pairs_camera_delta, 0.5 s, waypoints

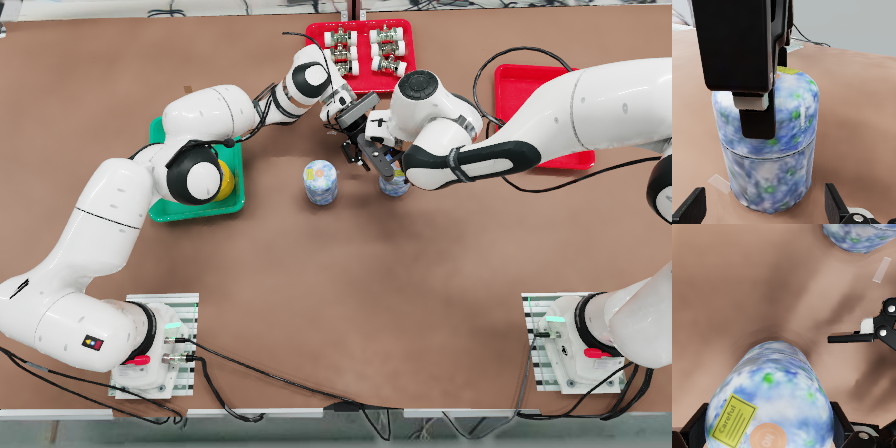R 160 -143 1051, 3 30 95, -55 -79 27, 87. L 127 -172 1109, 60 78 16, -76 62 -18, 89. Camera 1051, -3 -31 -95

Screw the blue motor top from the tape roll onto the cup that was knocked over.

R: position x=+0 y=+0 z=+0 rotation rx=-0.1 ry=-0.1 rz=+0.0 grip=-41 | L: position x=+39 y=+49 z=+7 rotation rx=-0.4 ry=+0.3 rz=-0.2
